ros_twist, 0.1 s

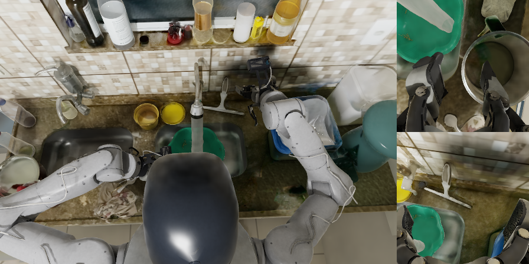R 556 -235 451, 80 15 -58, 17 -99 -1, 121. L 289 95 274, 6 -60 -80, -99 -14 3, 43. Camera 31 -20 1247, 40 -2 -92, -4 -100 0

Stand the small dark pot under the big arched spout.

right_twist: {linear: {x: 0.000, y: 0.000, z: 0.000}, angular: {x: 0.00, y: 0.00, z: 0.00}}
right_gripper: {position: 0.121}
left_twist: {linear: {x: -0.009, y: -0.001, z: -0.089}, angular: {x: 0.00, y: 0.00, z: 0.00}}
left_gripper: {position: 0.044}
